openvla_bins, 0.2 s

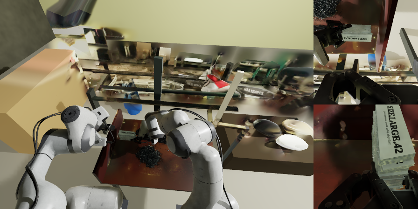R -194 266 1153, -85 32 42, 8 -71 70, 38. L -307 143 845, 1 32 95, -100 -7 3, 88. Camera 1081, 2 -70 -71

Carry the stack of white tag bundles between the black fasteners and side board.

123 138 140 128 128 128 0 128 128 128 128 128 128 255
